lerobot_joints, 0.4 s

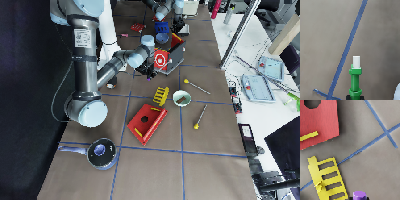R joints 38 -88 128 -90 114 -173, 354 -346 178, 5 3 -100, -82 57 -2, 19. L joints -50 -115 -87 -103 -123 18, 562 354 73, 1 -1 -100, -94 -34 -1, 15. Camera 404 -1125 1024, -3 57 -82, 100 7 1
{"right_j1.pos": 38.3, "right_j2.pos": -88.1, "right_j3.pos": 128.4, "right_j4.pos": -89.6, "right_j5.pos": 113.9, "right_j6.pos": -173.4, "right_grip.pos": 22, "left_j1.pos": -50.1, "left_j2.pos": -115.4, "left_j3.pos": -87.0, "left_j4.pos": -103.2, "left_j5.pos": -123.0, "left_j6.pos": 18.4, "left_grip.pos": 17}

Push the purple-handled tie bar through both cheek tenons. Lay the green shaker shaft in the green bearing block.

{"right_j1.pos": 38.9, "right_j2.pos": -83.5, "right_j3.pos": 126.0, "right_j4.pos": -91.5, "right_j5.pos": 114.5, "right_j6.pos": -173.7, "right_grip.pos": 0, "left_j1.pos": -50.1, "left_j2.pos": -115.4, "left_j3.pos": -87.0, "left_j4.pos": -103.2, "left_j5.pos": -123.0, "left_j6.pos": 18.4, "left_grip.pos": 0}
